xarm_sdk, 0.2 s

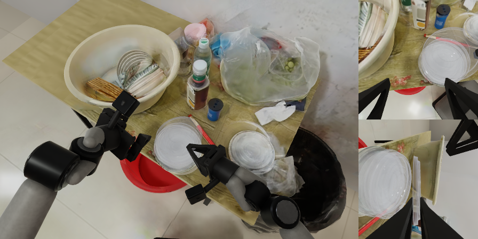R 454 83 125, 59 75 -30, 19 24 95, 10. L 483 229 167, 55 -41 -72, -60 -80 0, 81. Base. Camera 235 98 708, 46 4 -89, 6 -100 -1
right.set_servo_cartesian([453.8, 83.0, 124.9, 107.6, -0.1, 141.9])
right.set_gripper_position(92)
left.set_servo_cartesian([482.9, 228.9, 166.7, -179.8, -43.6, -36.9])
left.set_gripper_position(765)
base.move(0.0, 0.0, 0.0)

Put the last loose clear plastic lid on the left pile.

right.set_servo_cartesian([454.0, 83.0, 125.4, 107.7, -0.1, 141.9])
right.set_gripper_position(342)
left.set_servo_cartesian([482.9, 228.9, 166.7, -179.9, -43.6, -36.9])
left.set_gripper_position(774)
